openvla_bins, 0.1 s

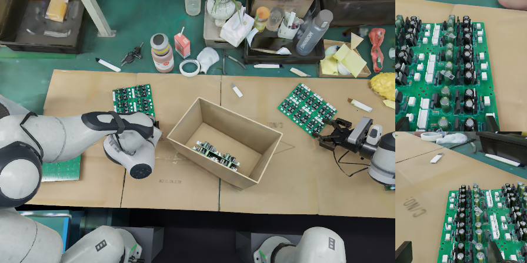R 504 -19 1067, -67 -41 62, 67 -70 26, 78. L -238 -42 1117, -15 -49 86, 98 -19 6, 79. Camera 1073, 0 -29 -96

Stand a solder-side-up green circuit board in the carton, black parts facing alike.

128 128 129 128 128 128 227 128 128 128 128 128 128 228
